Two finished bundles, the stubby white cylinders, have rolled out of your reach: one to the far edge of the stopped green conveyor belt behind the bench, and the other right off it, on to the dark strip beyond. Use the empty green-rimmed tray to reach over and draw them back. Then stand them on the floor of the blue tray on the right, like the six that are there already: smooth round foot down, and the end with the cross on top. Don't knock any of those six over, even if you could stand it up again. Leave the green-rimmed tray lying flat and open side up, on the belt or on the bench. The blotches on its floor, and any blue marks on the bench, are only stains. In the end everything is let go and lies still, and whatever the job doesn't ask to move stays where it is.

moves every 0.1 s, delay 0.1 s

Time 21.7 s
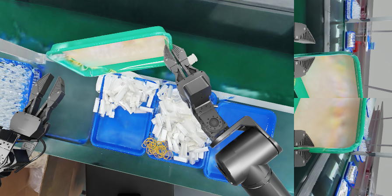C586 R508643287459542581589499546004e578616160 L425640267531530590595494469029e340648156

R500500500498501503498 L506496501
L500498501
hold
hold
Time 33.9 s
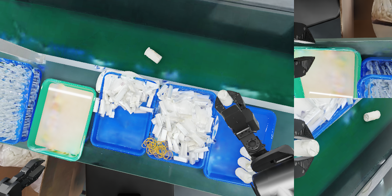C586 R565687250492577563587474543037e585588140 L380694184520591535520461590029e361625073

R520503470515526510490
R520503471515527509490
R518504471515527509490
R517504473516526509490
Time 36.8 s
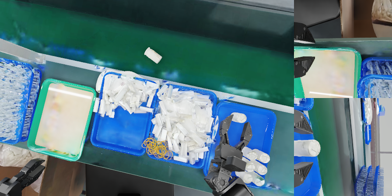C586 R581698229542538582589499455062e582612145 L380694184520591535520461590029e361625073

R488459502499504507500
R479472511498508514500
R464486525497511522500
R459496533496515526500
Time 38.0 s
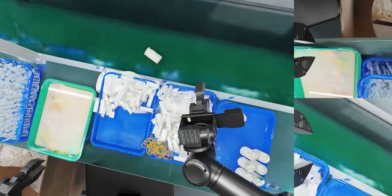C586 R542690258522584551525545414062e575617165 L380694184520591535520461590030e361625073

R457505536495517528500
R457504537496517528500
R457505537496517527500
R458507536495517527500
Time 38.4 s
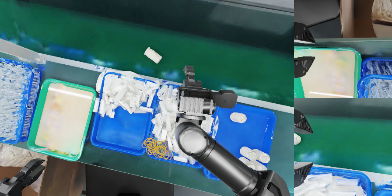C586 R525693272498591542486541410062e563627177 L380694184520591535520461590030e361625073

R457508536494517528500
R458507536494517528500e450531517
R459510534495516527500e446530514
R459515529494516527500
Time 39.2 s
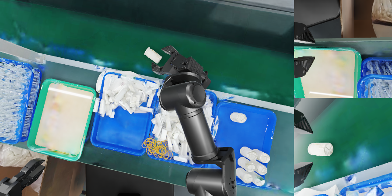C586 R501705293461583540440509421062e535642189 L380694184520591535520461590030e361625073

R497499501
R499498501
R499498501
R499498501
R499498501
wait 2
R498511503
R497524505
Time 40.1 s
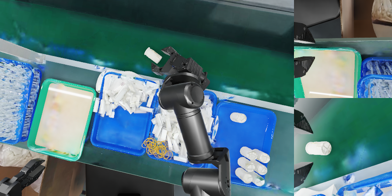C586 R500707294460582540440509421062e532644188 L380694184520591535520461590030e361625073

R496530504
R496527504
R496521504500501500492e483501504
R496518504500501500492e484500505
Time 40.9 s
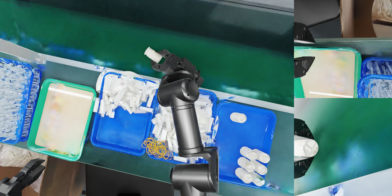C586 R498720296460583540439509421038e525644191 L380694184520591535520461590030e361625073

R501485499501500500485
R502470498500500500485
R507455497501499498490
R511447496502498496490
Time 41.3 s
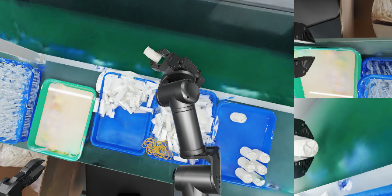C586 R498712295460583539439508421038e528644190 L380694184520591535520461590030e361625073

R522448489504493491490
R532453482506488487490
R543460475507485481490
R548463471507483478490e551488477
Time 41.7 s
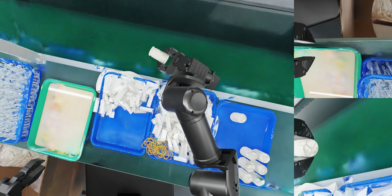C586 R507692289467586539451520415038e540642185 L380694184520591535520461590030e361625073

R549463469508481478490
R549463469508481478490
R551465468508482477490
R550466469508482477490
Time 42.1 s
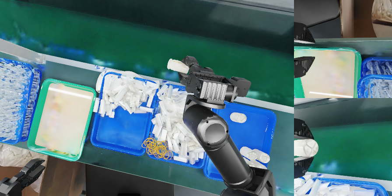C586 R528675275486589542489541410038e563631172 L380694184520591535520461590030e361625073

R551474468507481477490e550453458
R551479468507481477490e547441453
R554487465507481476490
R553493465507481476490
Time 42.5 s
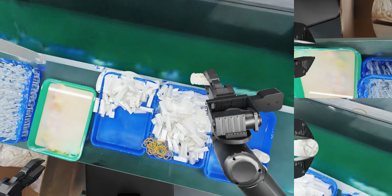C586 R548665263501586551527549417038e578607156 L380694184520591535520461590030e361625073

R554503462505481475490
R555510460504481473490
R557520457504481474490
R556525458505481475490
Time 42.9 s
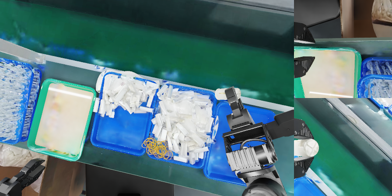C586 R567666250513577563565541436038e581571145 L380694184520591535520461590030e361625073

R557530458505482476490
R555535457505482476490
R557537456505482476490
R557538456505482476490
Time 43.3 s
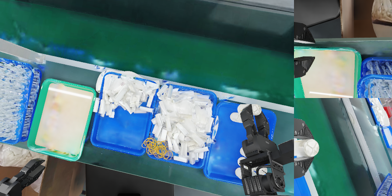C586 R588676237518562576591519463038e579566144 L380694184520591535520461590030e361625073

R547541463503486481490
R536542470501490486490
R519534485501495493490
R509530493
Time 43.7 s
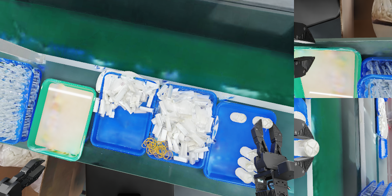C586 R600689226518556581597501477038e583578146 L380694184520591535520461590030e361625073

R502515499
R501505500
hold
hold
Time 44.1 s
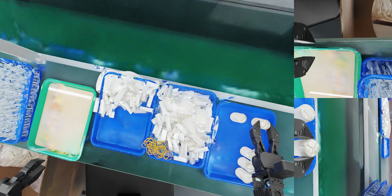C586 R602694225518556581597500478038e584586144 L380694184520591535520461590030e361625073

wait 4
R501508500
R500515500
R500515499
R500510500
R501505501500500500526
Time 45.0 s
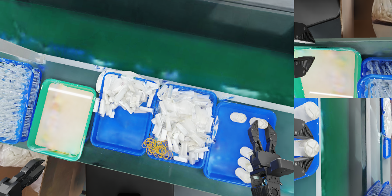C586 R602699225518556581597500478038e585589144 L380694184520591535520461590030e361625073

R500502500500500500526
R500499500500500500522
R500497500500500500509
R499478496
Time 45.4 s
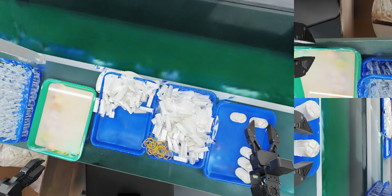C586 R602700225518556581598500478062e584587144 L380694184520591535520461590030e361625073

R498459493
R490454494
R481458497
R466464503
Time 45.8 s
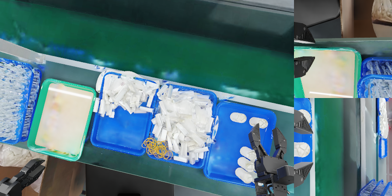C586 R599686224519556581597500478062e582576146 L380694184520591535520461590030e361625073

R456467508
R455473509
R461478508
R478488505
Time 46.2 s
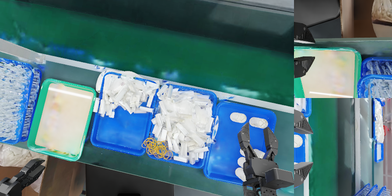C586 R583673227519556581597500477062e578565149 L380694184520591535520461590030e361625073

R491495503
hold
hold
hold
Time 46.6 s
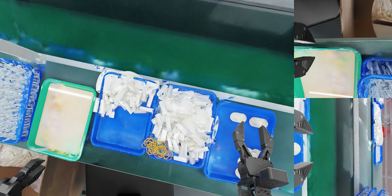C586 R580672227518556581598500478062e577563149 L380694184520591535520461590030e361625073

hold
hold
hold
hold
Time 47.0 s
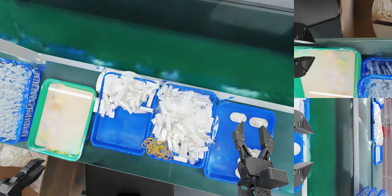C586 R580672227518556581597500478062e577563149 L380694184520591535520461590030e361625073

hold
hold
hold
hold
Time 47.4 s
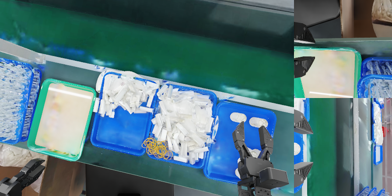C586 R580672227518556581597500478062e577563149 L380694184520591535520461590030e361625073

hold
hold
hold
hold
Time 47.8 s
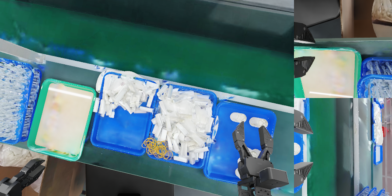C586 R580672227518556581597500478062e577563149 L380694184520591535520461590030e361625073

done
